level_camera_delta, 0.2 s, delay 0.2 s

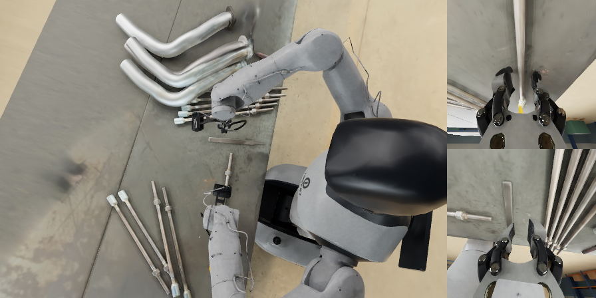R 10 1005 349, 0 100 0, -2 0 100, 28. L -1 1059 -19, 0 100 0, 99 0 -17, 37. Camera 1086, 1 97 24, 100 -1 0

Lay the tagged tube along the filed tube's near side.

R480493535500493500499 L498507499500500500501
